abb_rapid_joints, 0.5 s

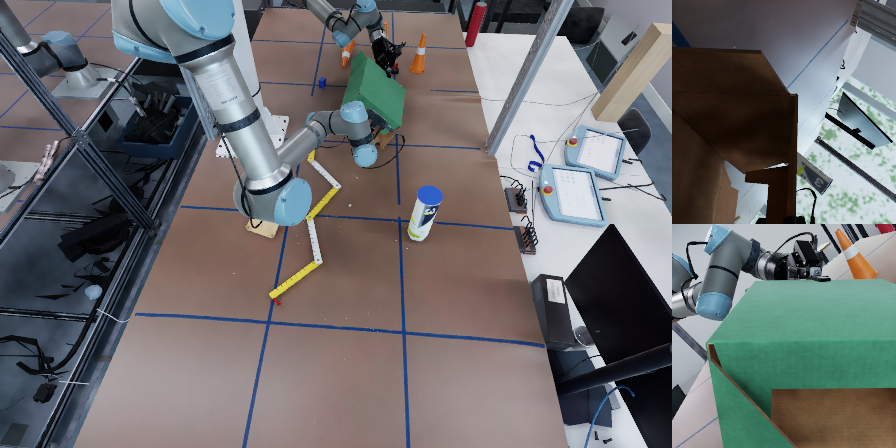R joints 35 -56 91 -181 235 -126, 428 -34 134, -11 95 -30, 80 -10 -59, 0. L joints -47 -108 -94 -11 -244 26, 547 235 162, 23 -94 -27, 64 -7 77, 4. Camera 421 -1128 995, -4 57 -82, 100 7 0
T_ROB_R: MoveAbsJ [35.0,-56.2,90.9,-180.8,234.7,-125.9], vmax, fine, tool0;
T_ROB_R: g_MoveTo 0.0;
T_ROB_L: MoveAbsJ [-46.7,-107.9,-93.8,-11.0,-243.6,26.0], vmax, fine, tool0;
T_ROB_L: g_MoveTo 4.1;

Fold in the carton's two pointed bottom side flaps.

T_ROB_R: MoveAbsJ [38.8,-59.6,84.9,-181.0,239.1,-137.1], vmax, fine, tool0;
T_ROB_L: g_MoveTo 0.4;
